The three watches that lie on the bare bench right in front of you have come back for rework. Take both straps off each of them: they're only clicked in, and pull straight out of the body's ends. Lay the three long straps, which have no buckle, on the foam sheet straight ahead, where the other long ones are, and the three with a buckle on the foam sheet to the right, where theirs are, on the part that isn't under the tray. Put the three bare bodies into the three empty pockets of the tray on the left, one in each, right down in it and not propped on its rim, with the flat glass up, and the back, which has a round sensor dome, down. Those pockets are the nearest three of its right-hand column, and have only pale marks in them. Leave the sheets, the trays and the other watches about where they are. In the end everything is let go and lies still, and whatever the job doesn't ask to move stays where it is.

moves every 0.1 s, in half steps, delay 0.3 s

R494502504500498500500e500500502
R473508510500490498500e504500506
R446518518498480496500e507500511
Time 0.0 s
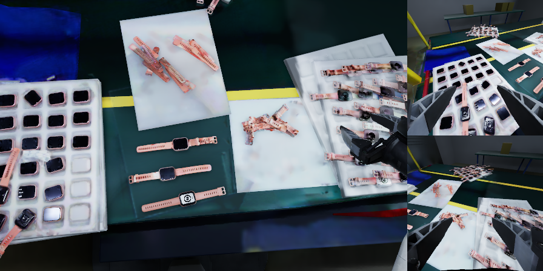C573 R601662308465559573591502542080e584647198 L401661272527561574594500466080e441642173

R422526524498472494500e511498517
R398534524499464492500e514498521
R380542517497456490500e516498523
R367546508497450488500e518496527
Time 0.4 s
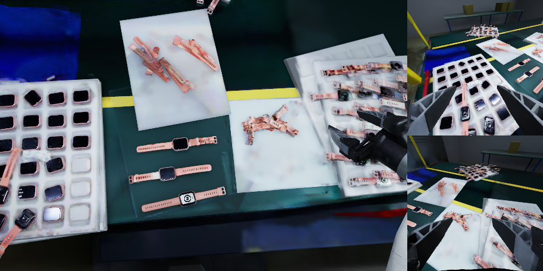C573 R593665310459560568586501551080e585647199 L401661272527561574594500466079e441642173

R360550493499446488500e520496530
R357556477499444488500e520494528
R361564457497444488500e520494528
R370566440497442488500e520492528
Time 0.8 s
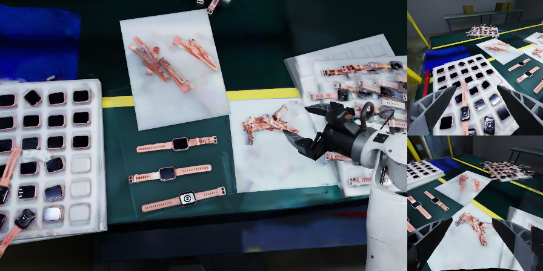C573 R566675312443565550564497577080e588647204 L401661272527561574594500466079e441642173

R383566425497442488500e520492528
R400564416497446488500e520490526
R419562410495450490500e518490523
R439556409495454492500e517492519
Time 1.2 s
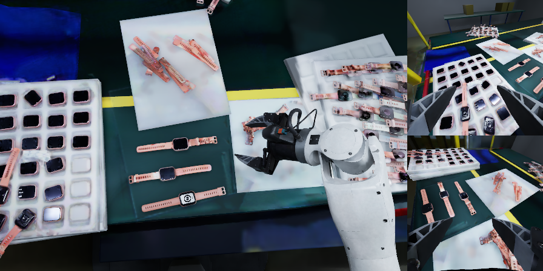C573 R536689301433571522527495596080e591646209 L401661272527561574594500466079e441642173

R456550416497460492500e515492517
R469540427496468494500e513492513
R482530446498476496500e509494509
R494518469500486496500e506496506
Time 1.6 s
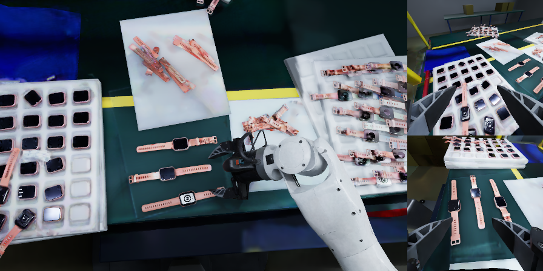C573 R518702279435575493487499599080e595644214 L401661272527561574594500466079e441642173

R501506490e504498502
hold
hold
hold
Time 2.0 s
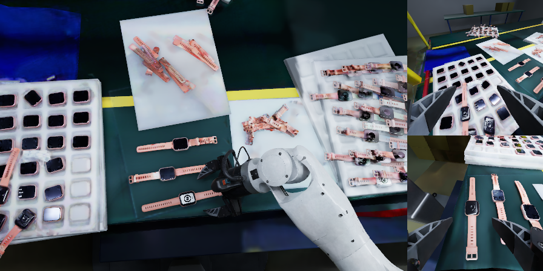C573 R516706271438577485476500597080e596643215 L401661272527561574594500466079e441642173

hold
L504500504500502500500e498500502
L519502519502508496500e489502507
L537502539507518492500e477504516
L554502554509526491500e466506525
L569504565509534489500e457504535
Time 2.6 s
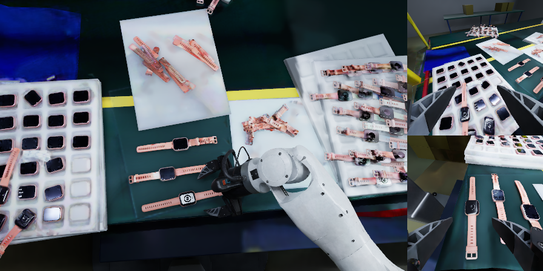C573 R516706272438577485476500597080e596643215 L402661273528561574593500464079e440642174

L585506569509540487500e449502542
L595510565507542485500e444500546
L600514556503544486500e442496550
L601518544501546488500e438490553
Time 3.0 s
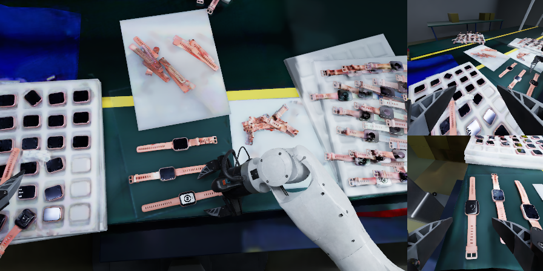C573 R516706272438577485476500597080e596643215 L417662286551552568582496443079e431643180

L596524531499546488500e438484555
L585534519493542489500e438478555
L570540505488538493500e440472554
L553546492488534497500e444468550
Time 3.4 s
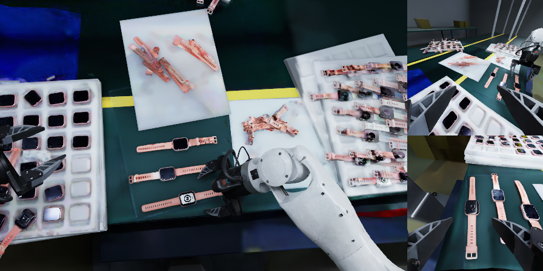C573 R516706272438577485476500597080e596643215 L435664294572546552562491422079e421641189

L533550483486530499500e448464546
L516552475482524501500e453462542
L500552474482518505500e457462537
L488548473483514507500e464462529
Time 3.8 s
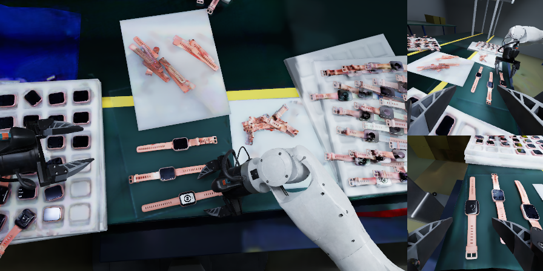C573 R516706272438577485476500597080e596643215 L449674294586544525536481409079e408635200

L478542474485510507500e470466524
L476534478490506505500e477472518
L477524482492504503500e483478513
L485514489494502504500e489486509
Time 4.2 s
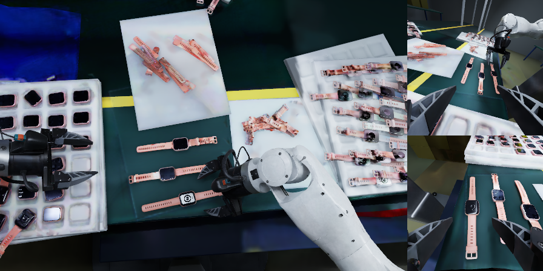C573 R516706272438577485476500597080e596643215 L449682289587548511527472408079e401628206

L492506497e496494504
hold
hold
hold
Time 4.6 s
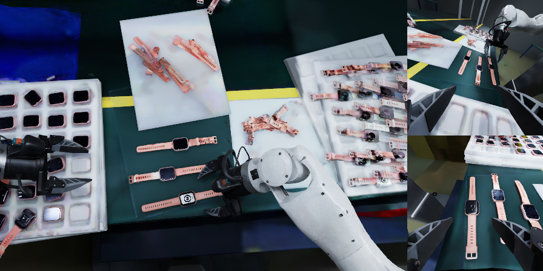C573 R516706272438577485476500597080e596643215 L445686286586551506526468409079e398624209

hold
R498504500500500500460
R498508500500502500460
R496510500500502502470
R494510498498502502489
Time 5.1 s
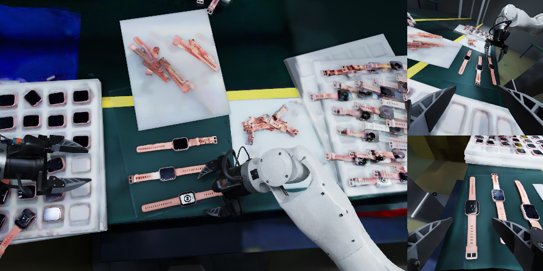C573 R516706272438577485476500597066e596643215 L445687286586551506526468409079e397624209

R494510496e506496504
R494510498e508494505
R502508502
R500506502
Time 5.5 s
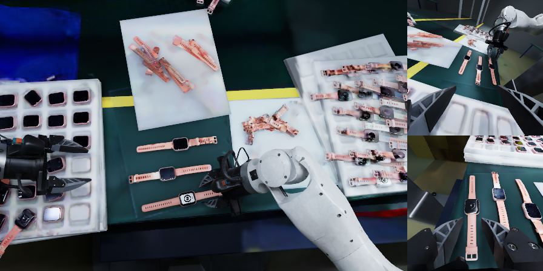C573 R515708271437577485477500597036e596643215 L445687286586551506526468409079e397624209

R498508500
R498510500
R496510500
R496506502
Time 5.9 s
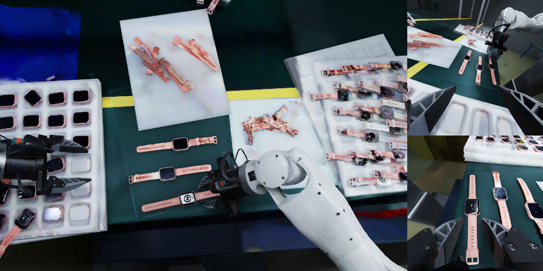C573 R515709271438577485477500597036e596643216 L445687286586551506526468409079e397624209

R494506502
R494508502
R494508500
R496508500
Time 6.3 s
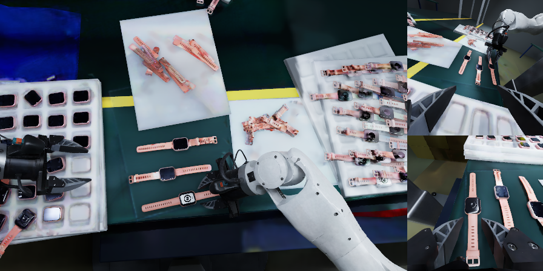C573 R515711271438577485477501597036e596643216 L445687286586551506526468409079e397624209

R496508500
R496504500
R496502502
R496500502
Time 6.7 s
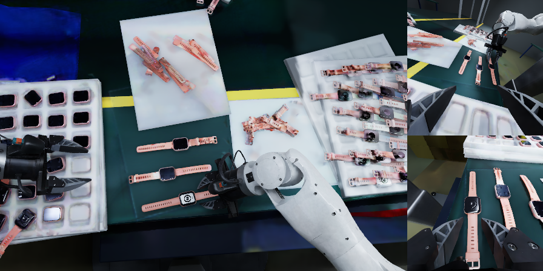C573 R515713271438577485477500597036e595644216 L445687286586551506526468409079e397624209

hold
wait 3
R500502500500502500463 L500500500500500500474
R500502500500502500463 L500500500500500500474
R500500498500500500479 L500500500500500500485
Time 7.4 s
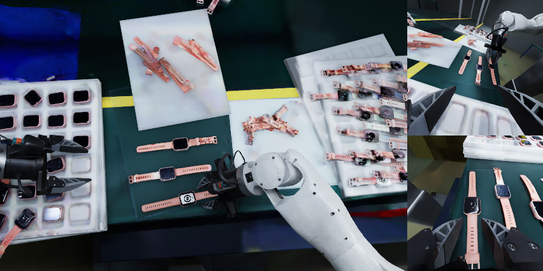C573 R514713271437577485477500597036e595644216 L445687286586551506526468409079e397624209

R500500500500500500483
R500500500500500500483
R500500500500500500483
hold
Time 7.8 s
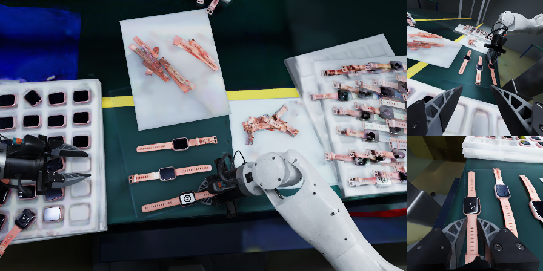C573 R514713271437576485478500597017e595644216 L445687286586551506526468409054e398624209

R500488500 L506498500498498496500
R500476500 L512498503495494492500
R502470500 L516498503495494490500
R502474498 L514498503495494490500e494492506
R496476502493508508490 L518496503493492487500e494490506
R489474507485514515490 L516500501493492489500
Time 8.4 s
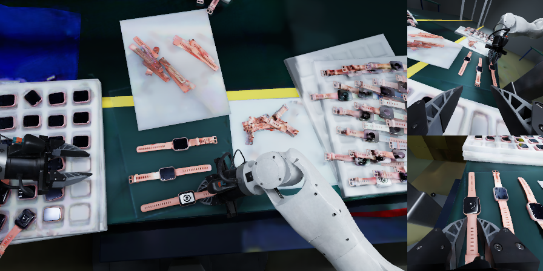C573 R514709271437576486478500598017e595644216 L446686286588548507527464411054e398625209

R489480507485512515490 L516498501493494489500
R487480507487514517490 L518498501493492487500
R485476507485516519490e500500498 L520494506493490485500
R488482505485514515490e502498502 L518496503493492487500e498496502
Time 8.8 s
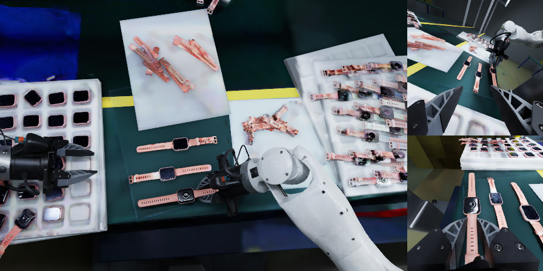C573 R513705272432571485484505599017e596644215 L449685287590542510529458414054e398624209

R491484507485512513490 L518494503493492487500e496494504
R489478513485516517490 L518496501491492487500
R487478509487514515490 L516496501493492489500
R488480505485514517490 L518494501493492487500
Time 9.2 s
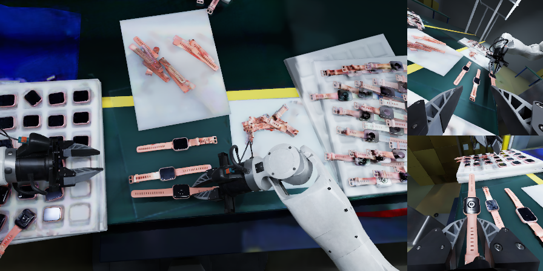C573 R510701273422561485493514599017e595644214 L453684288593533514530451418054e399626209

R485476507483516519490 L520490504491492485500
R487482507487512515490 L518492503493492487500
R486480505487512517490 L518492505493492487500e500500496
R485476509483516519490e493504491 L522490504493490485500e500500496
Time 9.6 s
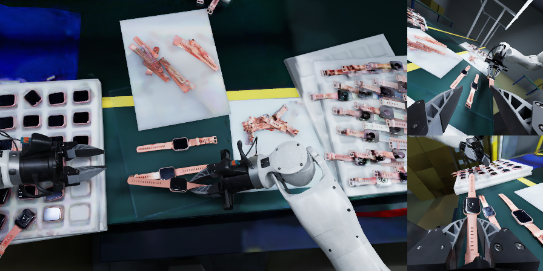C573 R507696275414550488501524597017e592645213 L456682289595526518530444423054e399627209

R486480505485514517490e497502492 L516494501493494489500
R488482505487514515490 L518492499493494489500
R487478507483516519490 L522488504493490485500
R487480507485512517490 L520490502493492487500
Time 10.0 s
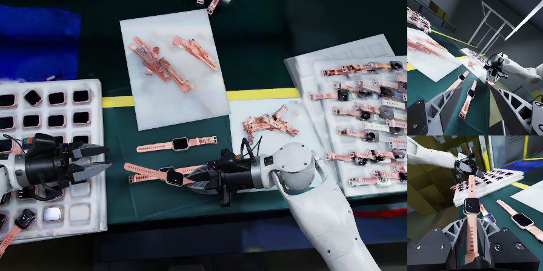C573 R504691277407537493508536593017e590647210 L459681290596518523529436428053e400628208

R487480507487512515490 L518488501493492487500
R485474509485516519490 L520484504493492485500
R487478507485514517490 L520488502493494487500
R483478507483516519490 L520486504493490485500
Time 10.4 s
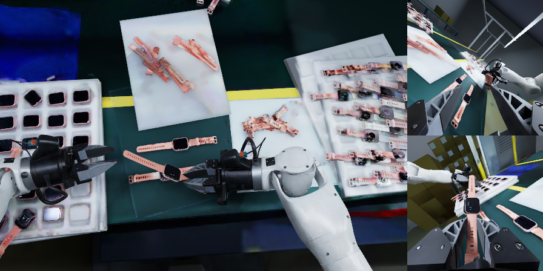C573 R502687279403526499512547588017e587648208 L463678291595511529528430434053e402629206

R483470513480520523490 L524482506491488483500
R479468510478522524490 L528480502489488481500
R479468510478522526490 L528478504489488481500
R479466508478520526490 L528478502489488481500
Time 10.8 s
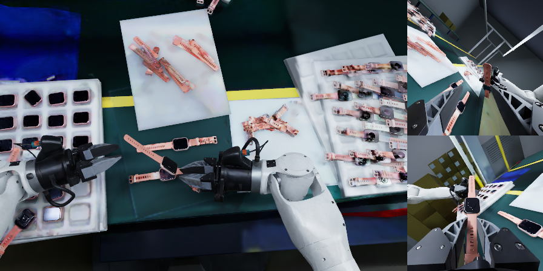C573 R499682281401513509515559579017e582649203 L466675292594503535525424440054e403631203

R481466511476522526490 L526476504489488481500
R481464513478522526490 L526476504489488481500
R479466510478522526490 L528476504489488481500
R479466512478522526490 L528474504490488479500
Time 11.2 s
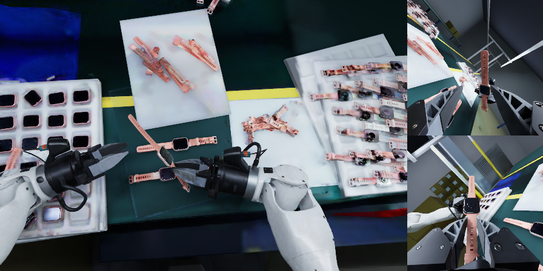C573 R496676283402500521515572567017e575651197 L471671293590495542520417448054e406633199

R481464511478522526490 L526472504490488479500
R481464513478522526490 L526472504489488481500
R481464513478522526490 L526472504489488481500
R481464513478522526490 L526472504489488481500
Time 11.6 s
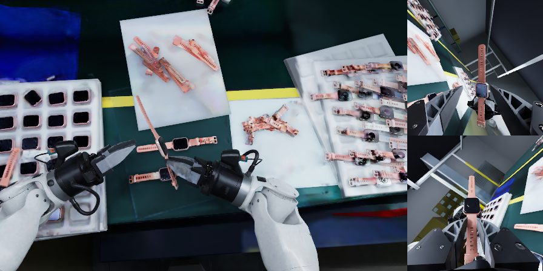C573 R492669286409487540510586551017e563650189 L476666295584486552511410457054e410636194

R483464513478522526490 L526470504489488481500
R491478507487514517490 L516480501495492488500
R498490502498504506490 L506492498
R500496500
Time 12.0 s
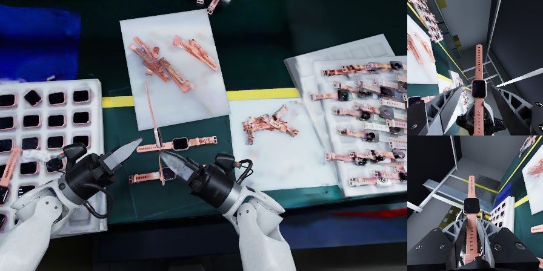C573 R489664289418480554502593537017e553648183 L481661296578480560504407464053e414637190

R502496500
R502496502
R502496502
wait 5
L502500500
L504498500
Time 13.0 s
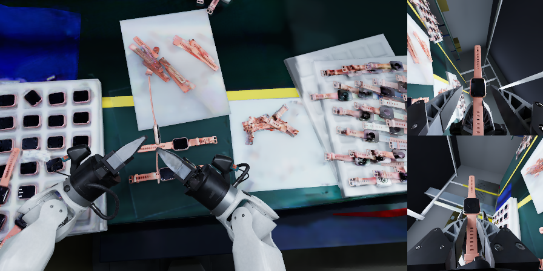C573 R488662289421478557499594534017e548646181 L482660296575478562501406466053e416638188

L506498502
L508500503500498500500
L508498503
L508498501500498500500
L508500501
L508500501502498498500
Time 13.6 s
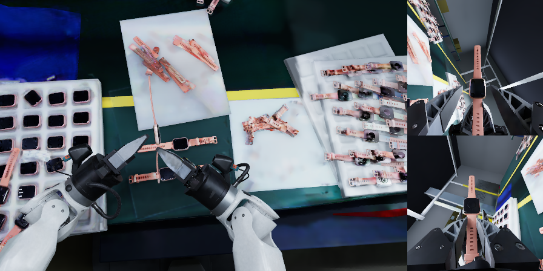C573 R488662289421478557499594534017e548646181 L483659297575478563501406465053e417639188

L506500500
L506502502
L506502502
L508502503
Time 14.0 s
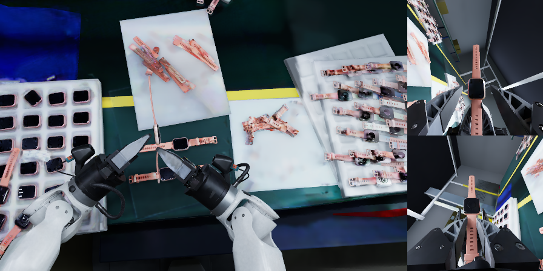C573 R488662289421478557499594534017e548646181 L484659297574477564501407464053e418639187

L508502503
L508500503
L508500503
L508500503
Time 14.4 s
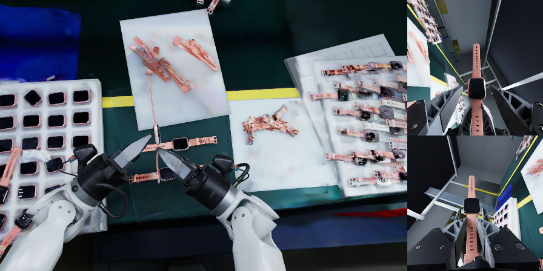C573 R488662289421478557499594534017e548646181 L485659297573477564501407464053e419640187

L508500503
L508498503
L508498503
L508500503
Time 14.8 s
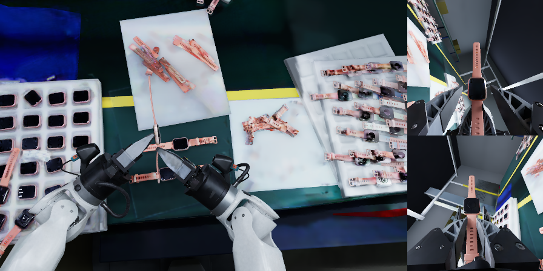C573 R488662289421478557499594534017e548646181 L487659298573477564501407464053e419640188

L508500503
L506500502
hold
hold
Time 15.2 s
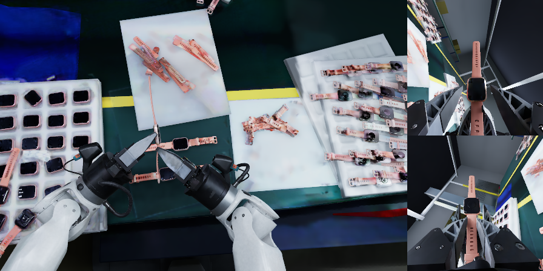C573 R488662289421478557499594534017e548646181 L488658298573477564501407464053e420641188

hold
L502500500500500502460
L500500500500500500460
L500500500500502500460
L500502500498500500464
